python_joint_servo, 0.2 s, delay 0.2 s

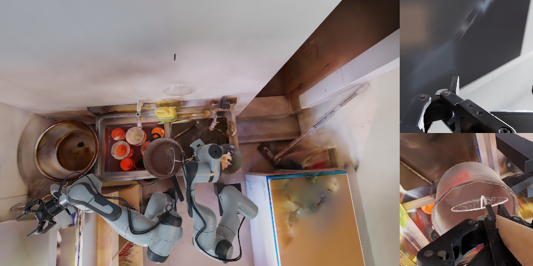R joints -43 -62 43 -131 56 76 -80, 301 -7 406, -4 30 -95, -94 30 14, 11. L joints 66 -36 -7 -139 111 113 -110, 78 767 674, -52 81 29, -83 -56 7, 87. Camera 267 -11 1568, 16 -5 -99, -11 -99 3
right.servo_j([-0.742, -1.077, 0.757, -2.288, 0.970, 1.325, -1.388])
right.gripper.move(0.011)
left.servo_j([1.156, -0.621, -0.121, -2.426, 1.946, 1.970, -1.923])
left.gripper.move(0.087)

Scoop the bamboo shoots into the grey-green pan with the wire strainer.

right.servo_j([-0.712, -1.121, 0.841, -2.415, 1.031, 1.447, -1.414])
right.gripper.move(0.000)
left.gripper.move(0.088)
